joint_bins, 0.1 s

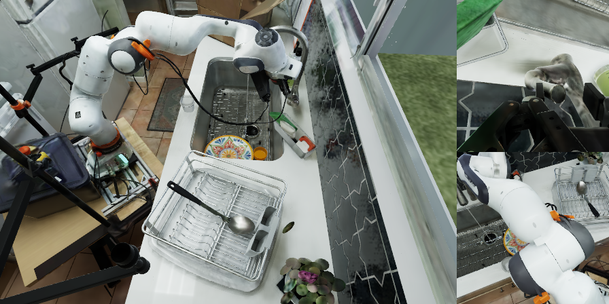R joints -22 34 -17 -75 33 129 -25, 423 702 146, 1 47 -88, -90 39 20, 48. Camera 889 0 849, -44 36 -82, 64 77 -1

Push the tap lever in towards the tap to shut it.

125 128 128 129 129 126 126 139
